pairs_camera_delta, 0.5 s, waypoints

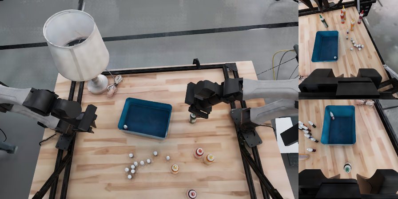R 236 55 928, -42 31 85, 22 -88 43, 55. L -243 128 834, 62 49 62, -27 87 -42, 22. Camera 1001, -9 -45 -89

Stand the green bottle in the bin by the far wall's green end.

R: position x=-12 y=+15 z=+31 rotation rx=-0.4 ry=+0.1 rz=-0.1 grip=-1 | L: grip=-1
